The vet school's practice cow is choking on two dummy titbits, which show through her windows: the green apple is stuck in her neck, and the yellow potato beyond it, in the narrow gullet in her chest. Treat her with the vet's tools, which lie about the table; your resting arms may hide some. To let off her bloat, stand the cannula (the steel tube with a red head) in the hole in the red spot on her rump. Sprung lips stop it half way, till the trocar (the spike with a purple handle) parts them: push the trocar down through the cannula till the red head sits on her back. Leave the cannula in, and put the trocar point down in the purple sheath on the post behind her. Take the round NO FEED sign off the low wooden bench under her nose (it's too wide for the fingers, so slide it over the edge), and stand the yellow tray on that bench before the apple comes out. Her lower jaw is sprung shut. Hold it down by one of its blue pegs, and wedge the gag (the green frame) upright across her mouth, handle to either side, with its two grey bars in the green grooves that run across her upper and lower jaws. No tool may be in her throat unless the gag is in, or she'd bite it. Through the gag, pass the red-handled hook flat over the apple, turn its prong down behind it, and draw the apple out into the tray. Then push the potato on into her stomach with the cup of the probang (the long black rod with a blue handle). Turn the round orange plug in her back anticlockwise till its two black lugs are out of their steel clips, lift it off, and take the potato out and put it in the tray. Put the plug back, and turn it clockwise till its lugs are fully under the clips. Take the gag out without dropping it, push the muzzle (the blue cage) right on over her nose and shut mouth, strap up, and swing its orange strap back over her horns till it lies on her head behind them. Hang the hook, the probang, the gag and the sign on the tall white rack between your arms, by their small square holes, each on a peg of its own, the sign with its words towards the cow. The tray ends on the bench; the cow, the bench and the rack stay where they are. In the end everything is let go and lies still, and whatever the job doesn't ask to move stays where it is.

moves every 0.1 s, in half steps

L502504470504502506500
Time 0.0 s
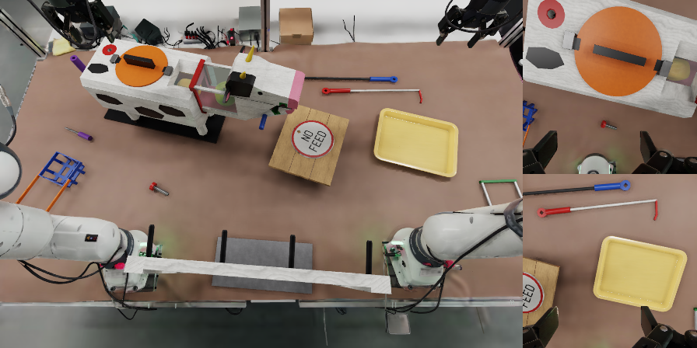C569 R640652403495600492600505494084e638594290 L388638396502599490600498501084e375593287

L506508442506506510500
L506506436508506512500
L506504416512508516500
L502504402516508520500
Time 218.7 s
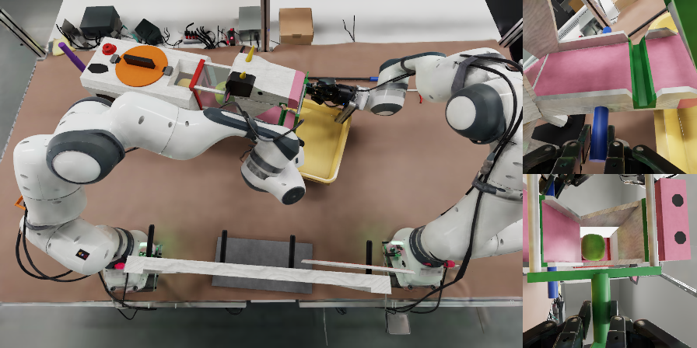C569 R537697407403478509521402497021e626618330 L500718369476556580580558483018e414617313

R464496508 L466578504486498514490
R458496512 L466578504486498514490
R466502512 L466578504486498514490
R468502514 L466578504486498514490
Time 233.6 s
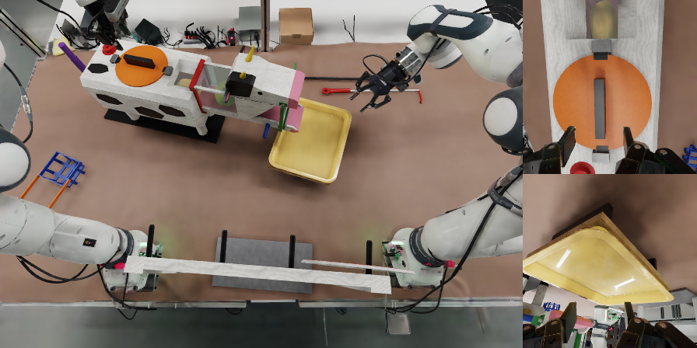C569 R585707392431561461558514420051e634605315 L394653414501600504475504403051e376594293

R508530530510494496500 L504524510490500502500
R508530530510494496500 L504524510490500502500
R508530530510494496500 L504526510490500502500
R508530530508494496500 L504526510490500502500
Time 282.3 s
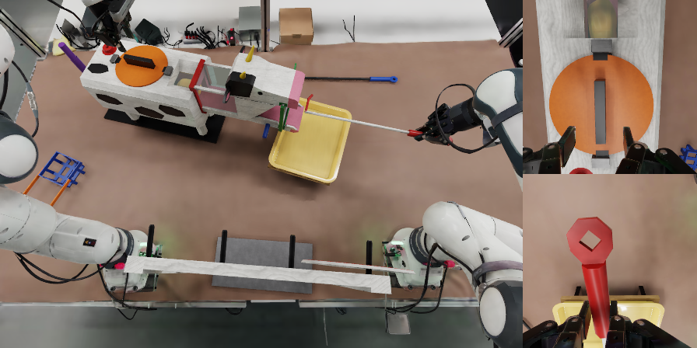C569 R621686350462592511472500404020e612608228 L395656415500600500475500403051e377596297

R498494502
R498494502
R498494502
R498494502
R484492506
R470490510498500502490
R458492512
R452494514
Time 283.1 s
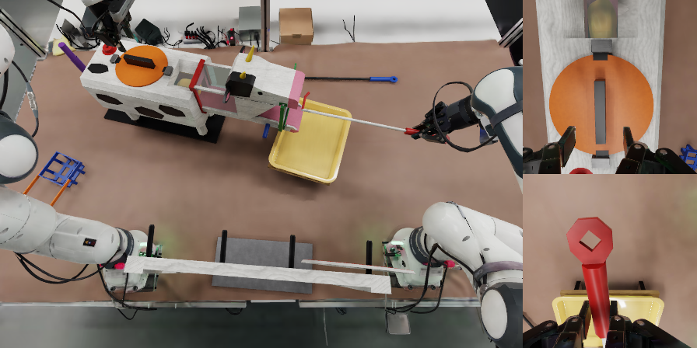C569 R618685351460591512473500404020e612608228 L395656415500600500475500403051e377596297

R450494514
R452494516494500498490
R452494516
R452494518
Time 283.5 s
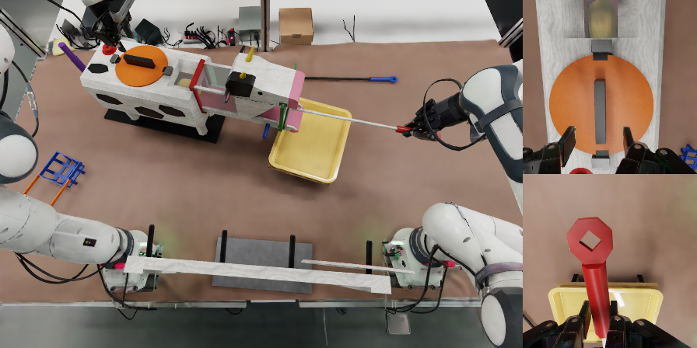C569 R610683352461591511473500404020e612608227 L395656415500600500475500403051e377596297

R466498516
R470500516
R472500516
R472500518496504502490
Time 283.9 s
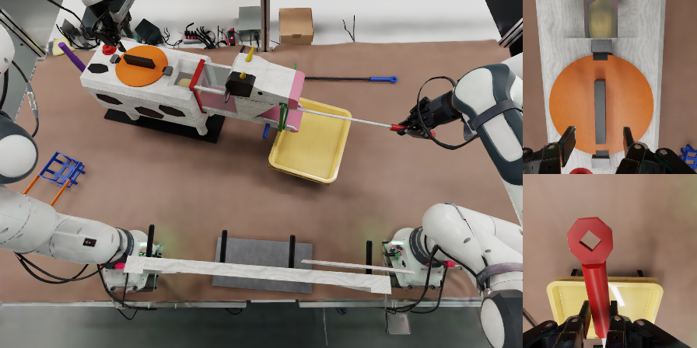C569 R607682353461591511474500404020e612608227 L395656415500600500475500403051e377596297

R476502516494504502490
R478504516494502500490
R478504514494502500490
R476504516494502500490
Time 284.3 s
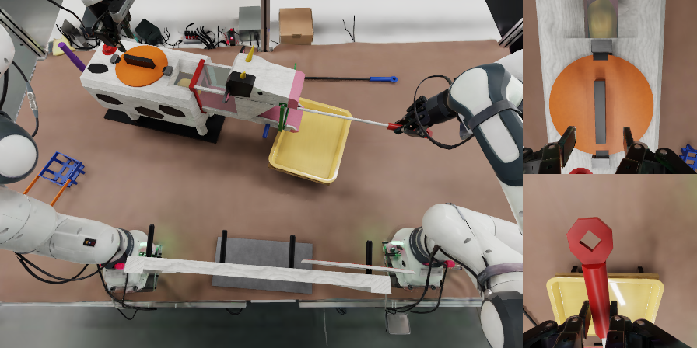C569 R603681353461591512473501404020e612609227 L395656415500600500475500403051e377596297

R476502516494502502490
R478504516494502502490
R484504516494502502490
R488506514494502500490
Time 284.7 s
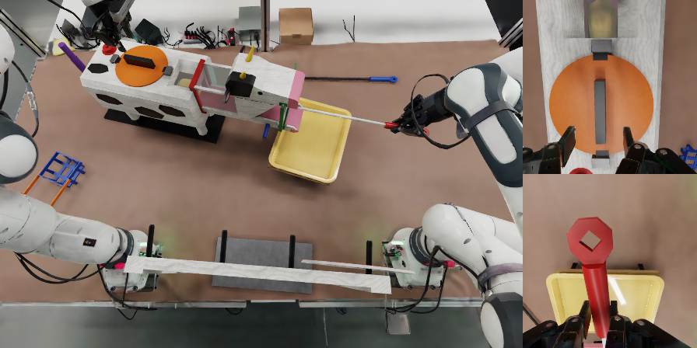C569 R601680354461591512473501404020e612609226 L395656415500600500475500403051e377596297

R490508514494502500490
R492508512492502500490
R492508512492502502490
R494508512492502502490
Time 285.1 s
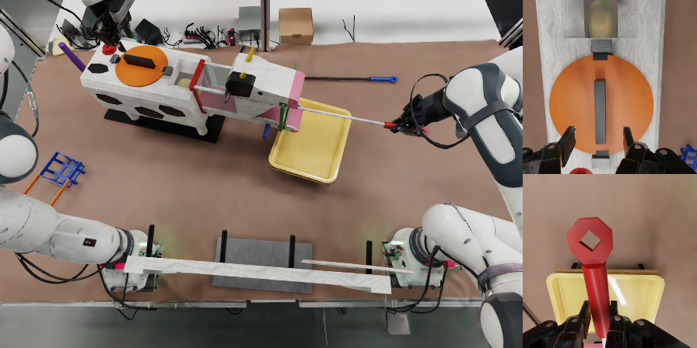C569 R601680354461591512473501404020e612609226 L395656415500600500475500403051e377596297

R494508512494502502490
R494508512494502502490
R494508512494502502490
R494508512494502502490
R494508512494502502490
R494508512494502502490
R494506510494500500490
R494504508
R496502506
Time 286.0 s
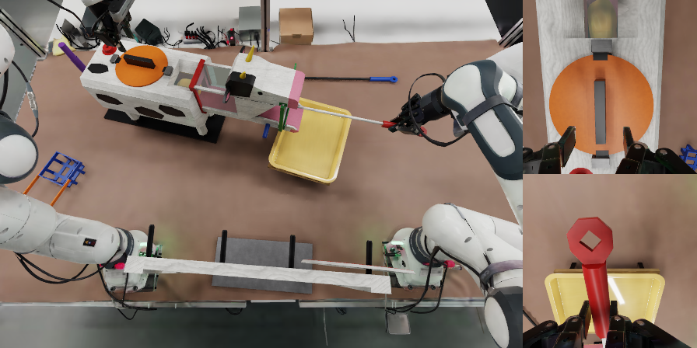C569 R600681355460591510473499404020e613607229 L395656415500600500475500403051e377596297

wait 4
R504500498
R504500498
R504500498
R504500498
R504500498
R504500498
R488500502
R472500506
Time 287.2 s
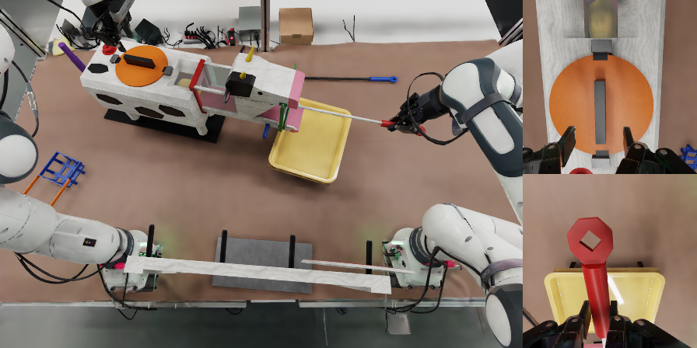C569 R599681356461591510473498404020e613606230 L395656415500600500475500403051e377596297

R456498510
R444498514
R434498518
R430498520
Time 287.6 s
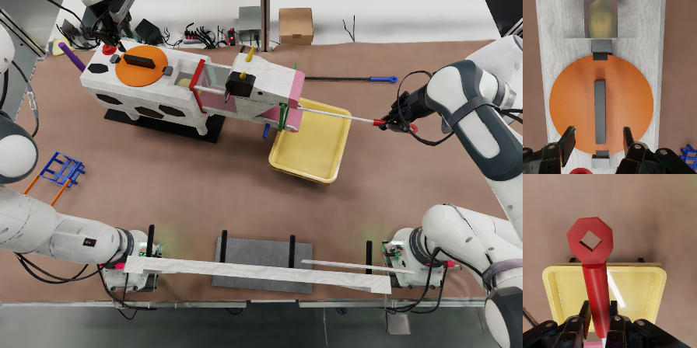C569 R592681357463592510473500404020e613606231 L395656415500600500475500403051e377596297

R422498524498500506490
R416498526498500506490
R408500528498500506490
R402500528498500506490
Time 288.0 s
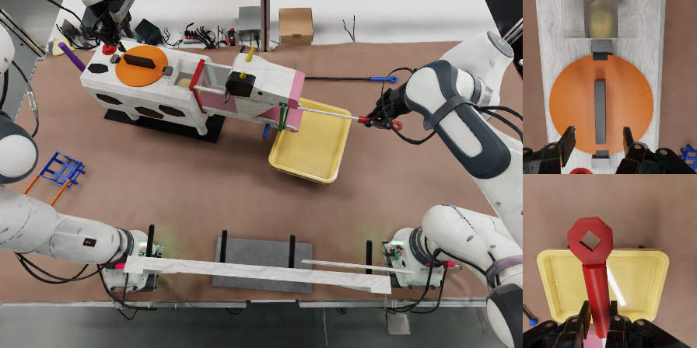C569 R582681360464593510472500404020e613604233 L395656415500600500475500403051e377596297

R400500528498500506490
R400500530498500506490
R400498530498500508490
R406498530498500508490
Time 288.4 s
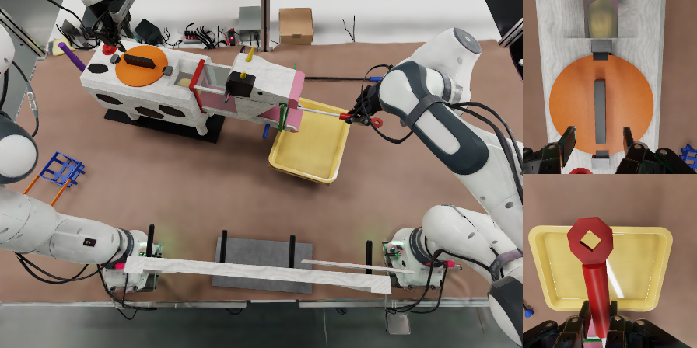C569 R566681363464593511472500404020e613602239 L395656415500600500475500403051e377596297

R430498524498500508490
R442500522494500508490
R452500522492500508490
R456500522490502508490
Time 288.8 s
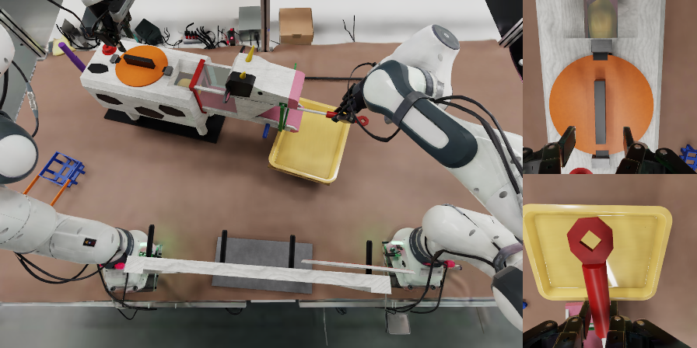C569 R556681365462592509473498404020e613599245 L395656415500600500475500403051e377596297

R472500522476502510490
R486502520464502512490
R500502520452502514490
R508502522444500516490
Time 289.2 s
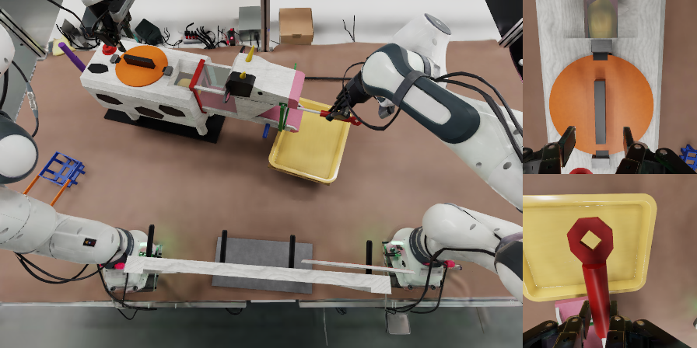C569 R552681365457590496471482406020e615596256 L395656415500600500475500403051e377596297

R510502522442498514490
R508502520440498516490
R506502518440498516490
R506500514442498516490
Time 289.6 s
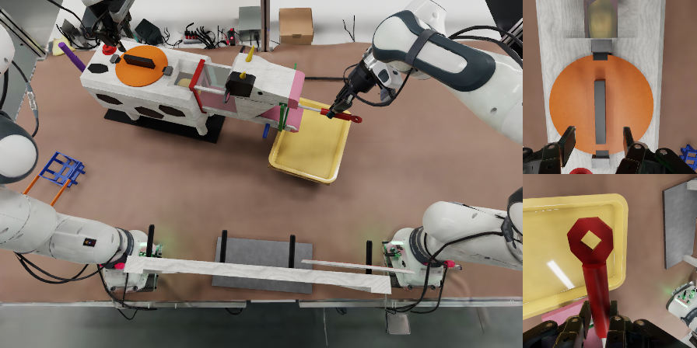C569 R553682367450582472473454416020e623593276 L395656415500600500475500403051e377596297

R506500512442496516490
R508498512442496514490
R510498512442496514490
R510498512442496516490
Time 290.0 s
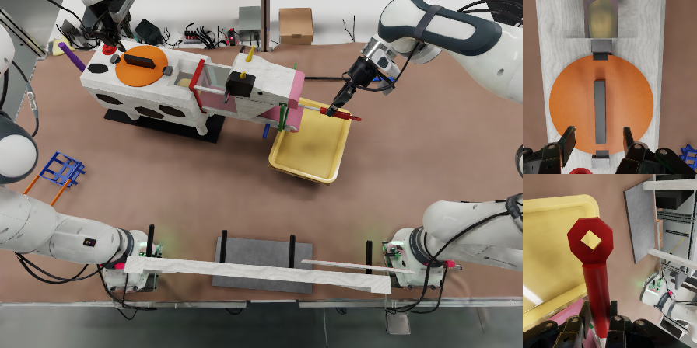C569 R552682368444567451476430432020e632596296 L395656415500600500475500403051e377596297

R512498512444496516490
R512500510444496516490
R512500508444496516490
R510500506444496516490
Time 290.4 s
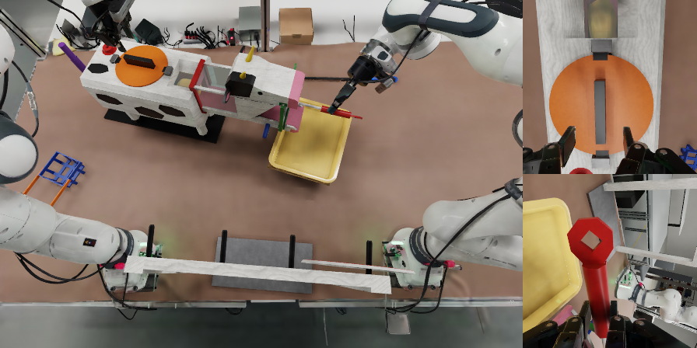C569 R553682369439549438482415451020e640602311 L395656415500600500475500403051e377596297

R506500504444494516490
R502498504444496516490
R500494504444496518490
R498490506444498520490
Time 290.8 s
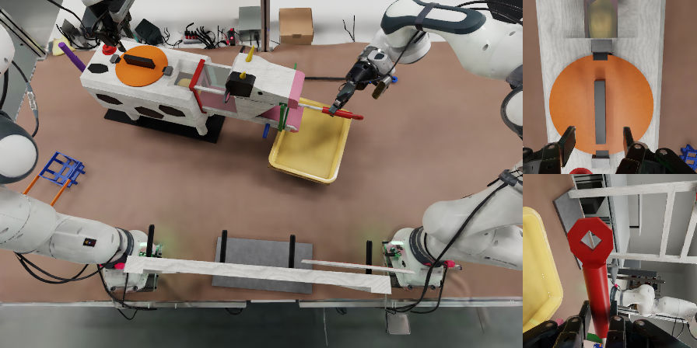C569 R554683369437526427488404476020e645612324 L395656415500600500475500403051e377596297

R498490506450500518490
R498490506456500516490
R498488504470500510490
R498486502480498506490
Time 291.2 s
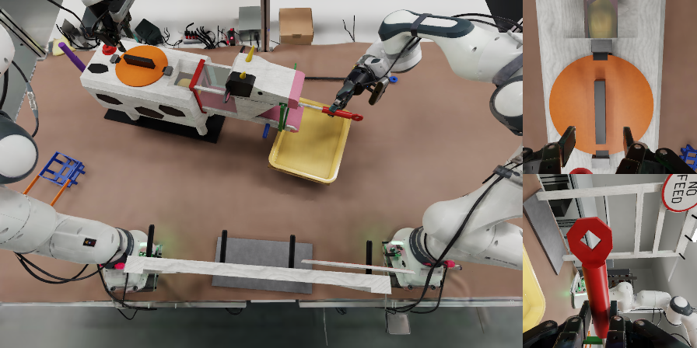C569 R555684370436506424495400497020e649622333 L395656415500600500475500403051e377596297

R496484500490498502490
R496482498494498502490
R496484496
R498486496
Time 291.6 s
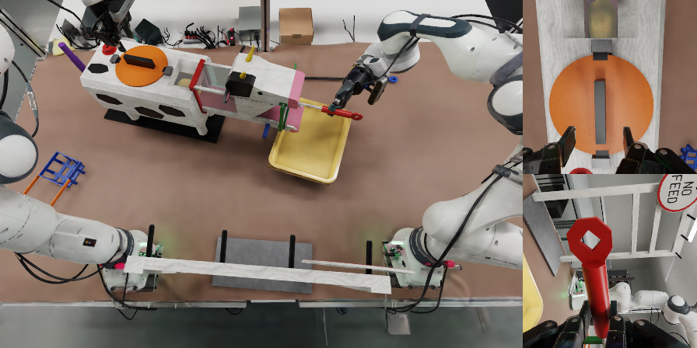C569 R554684370436503423496400499020e649623334 L395656415500600500475500403051e377596297

R500486496
R502486496
R502486496
R502486496
R502486496
R502486496
R500488498
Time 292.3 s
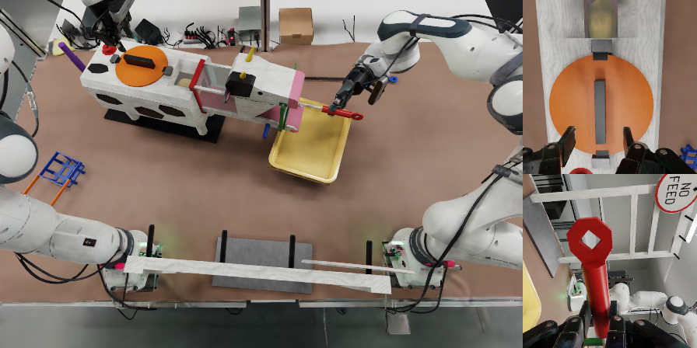C569 R555683370436502423496400501020e649623334 L395656415500600500475500403051e377596297

R498492498
R498494500
R498496498
R498496500
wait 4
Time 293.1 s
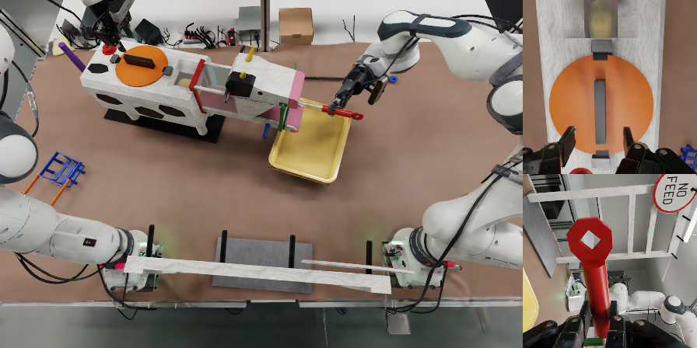C569 R554682370436501423497400501020e649623334 L395656415500600500475500403051e377596297

hold
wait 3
R512500494
R522502490
R532502486
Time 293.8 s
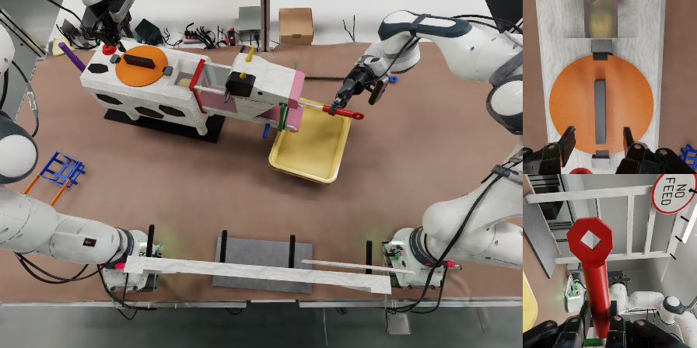C569 R555682370437500423497400502020e649623334 L395656415500600500475500403051e377596297

R538504482
R542504478
R546504474
R548506472
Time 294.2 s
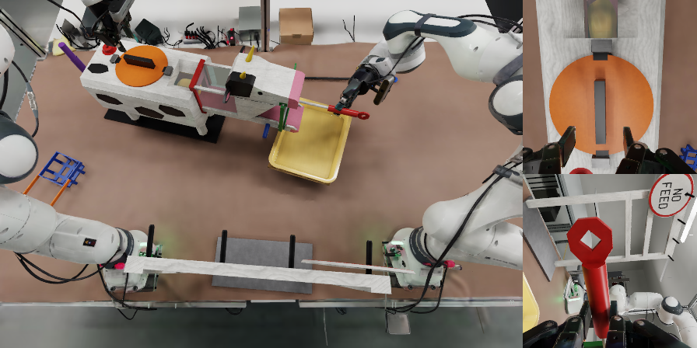C569 R560682370436499423497400503020e650622333 L395656415500600500475500403051e377596297

R550508470
R550508470
R550510470
R550512468
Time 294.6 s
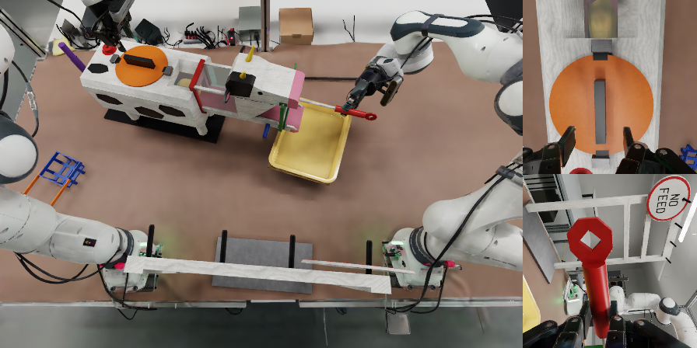C569 R565681369436498424498400504020e651621331 L395656415500600500475500403051e377596297

R550512468506498498490
R552514466506498498490
R554516466506498498490
R558518464508498498490
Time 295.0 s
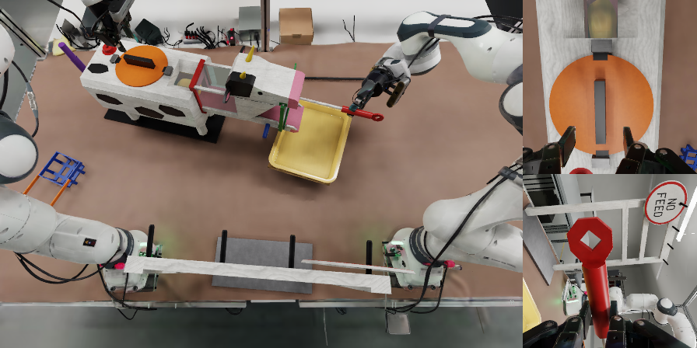C569 R570681368435497424498400505020e653619330 L395656415500600500475500403051e377596297

R560520462508496496490
R562522462508496496490
R564522460508496496490
R564522460508496496490
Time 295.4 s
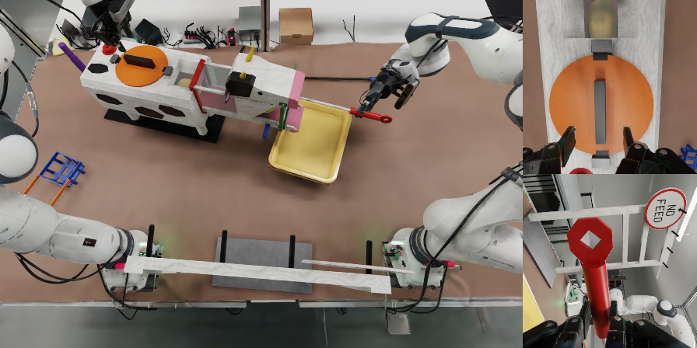C569 R577681366434498425498400505020e655618328 L395656415500600500475500403051e377596297

R566522460508494496490
R566522460508494496490
R566522460508494498490
R568522460506496498490
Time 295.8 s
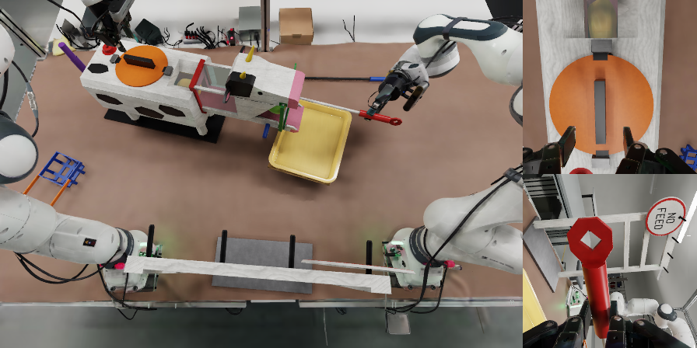C569 R585682365435498424498400504020e657617326 L395656415500600500475500403051e377596297

R570522458506496498490
R574522458506496498490
R576522456508496496490
R576522456508496496490
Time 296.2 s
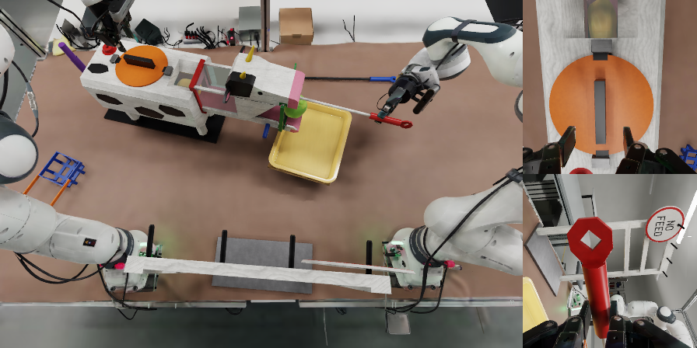C569 R593683363434498425498400504020e659616325 L395656415500600500475500403051e377596297

R576520456508494496490
R576520456506494498490
R574520456506494498490
R574520456506494498490
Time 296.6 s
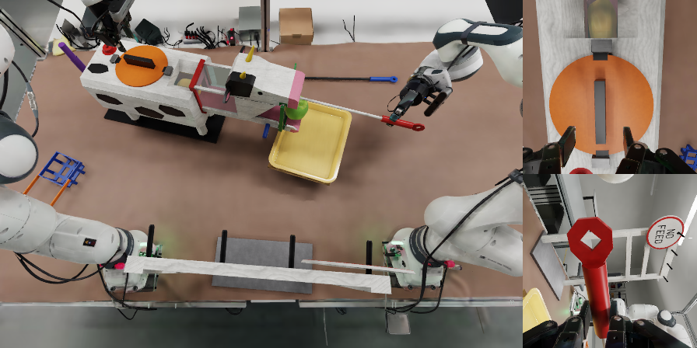C569 R603684360434498425498400504020e661615323 L395656415500600500475500403051e377596297

R574518456506494498490
R556516460506494498490
R552514462506496498490
R548514462506494496490
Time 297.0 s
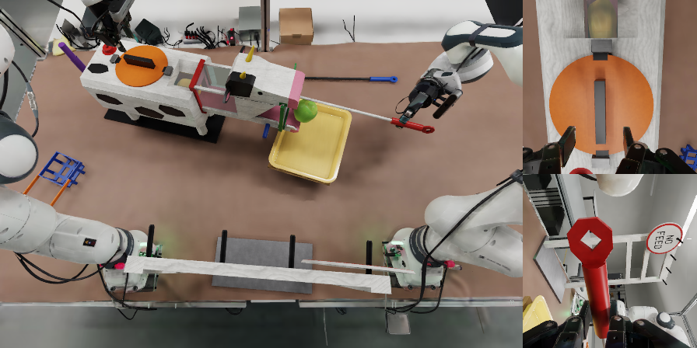C569 R610685359434498425498400504020e663615322 L395656415500600500475500403051e377596297

R548514460506494496490
R540514462506494498490
R538514464506494498490
R534514464506494498490
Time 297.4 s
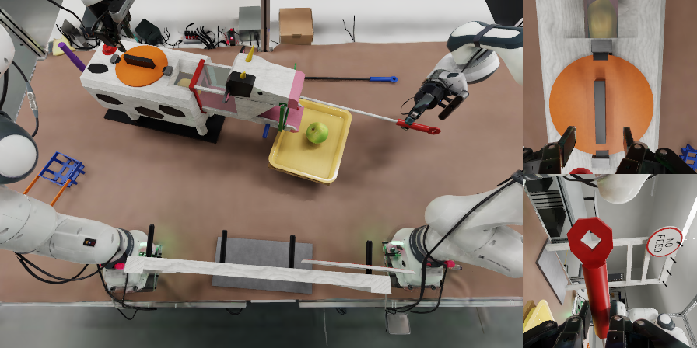C569 R614685358434499425498400504020e664615321 L395656415500600500475500403051e377596297

R534514464506494498490
R534514466506494498490
R536514466504494498490
R534514466504494498490
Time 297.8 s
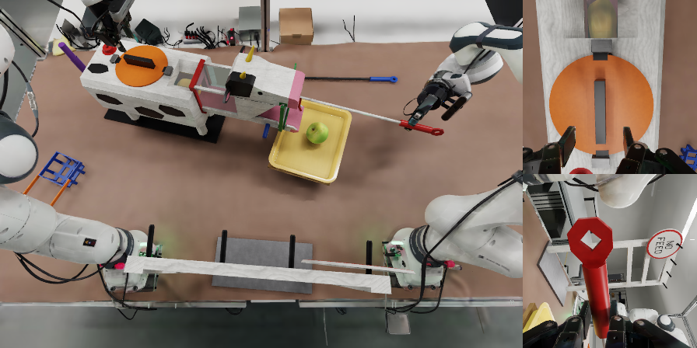C569 R617685357434499425498400504020e664615321 L395656415500600500475500403051e377596297

R528512468504494498490
R524512470506494498490
R520512470506494498490
R518512470506494498490
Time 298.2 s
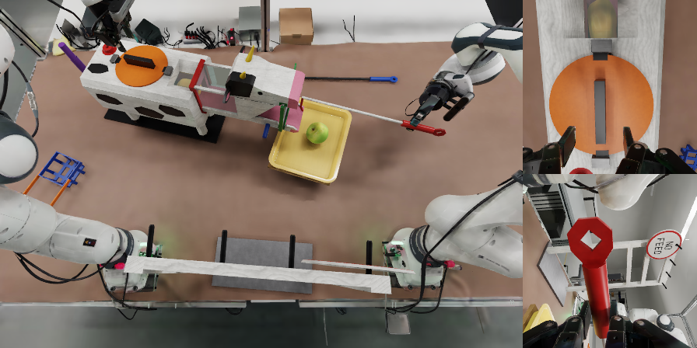C569 R618685357434499425498400504020e665615320 L395656415500600500475500403051e377596297

R518512470506494498490
R518512470506494498490
R518514470506494498490
R518514470506494498490
R516514470504494498490
R516514470504494498490
R516514470504494498490
R516514470504494498490
R516514470504494498490
R514510474504494498490
R508506484
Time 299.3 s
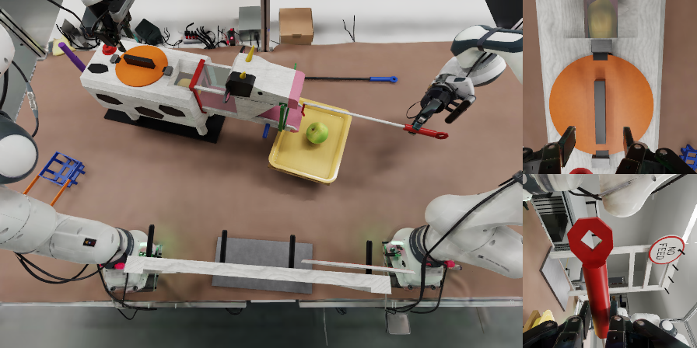C569 R620687354435499424497400503020e665614320 L395656415500600500475500403051e377596297

R502502492
hold
hold
hold
hold
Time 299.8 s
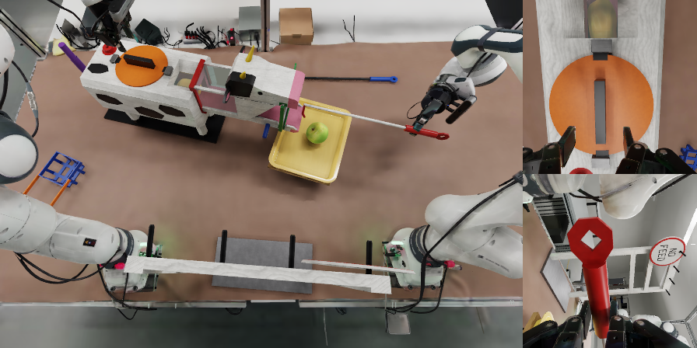C569 R620686353436500423497400502020e665614319 L395656415500600500475500403051e377596297

hold
hold
hold
hold
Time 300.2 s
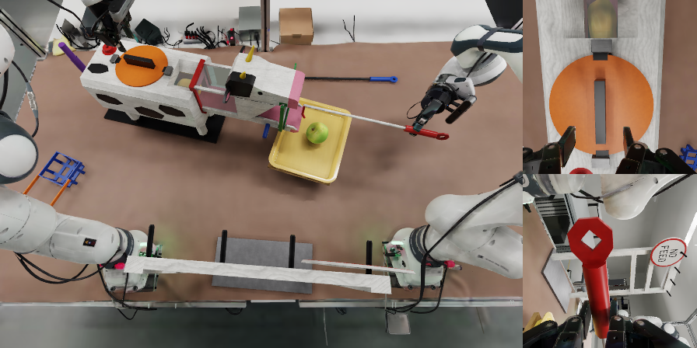C569 R620687353436500423497400502020e665614319 L395656415500600500475500403051e377596297

hold
hold
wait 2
R514498498512500496490
R528494496522502494490
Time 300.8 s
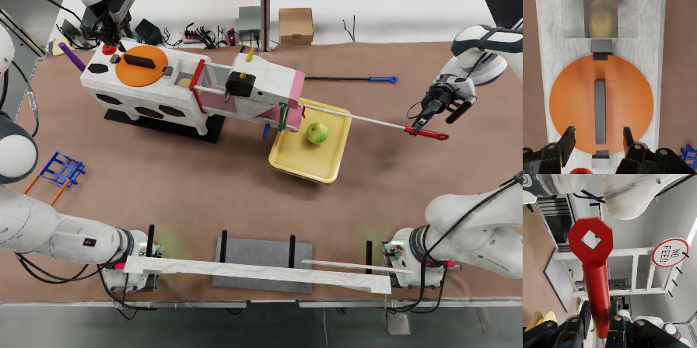C569 R621687353436503423496400499020e664613318 L395656415500600500475500403051e377596297

R548488494536502490490
R560482492546502486490
R564478490552500488490
R560476490554498490490
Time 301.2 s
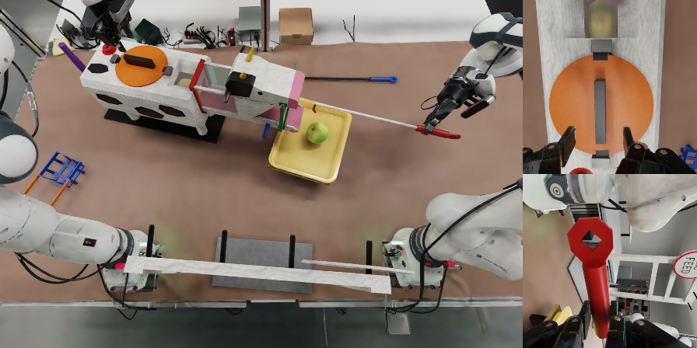C569 R630686353437523426492403477020e661606310 L395656415500600500475500403051e377596297

R546474492552494500490
R532474496548488508490
R516476502544482520490
R506476508538476526490
